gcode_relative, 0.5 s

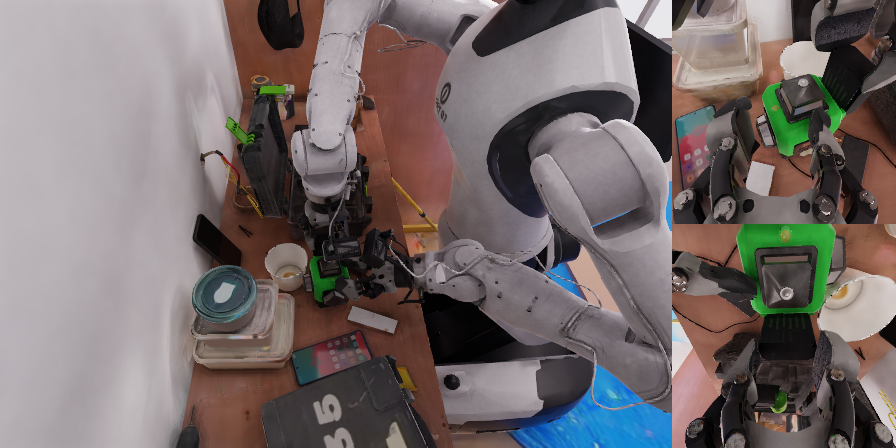R 348 72 139, 1 0 -100, 99 14 1, 54. L 314 148 113, 94 -21 -28, -22 -98 0, 53. Camera 357 592 790, -4 -65 -76, -100 6 0

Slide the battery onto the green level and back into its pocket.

T1 G91 G1 X-0.3 Y-0.9 Z-26.5 A1.3 B0.2 C-0.1 S43.6
T2 G91 G1 X0.6 Y0.6 Z0.0 A0.0 B0.0 C0.0 S52.5
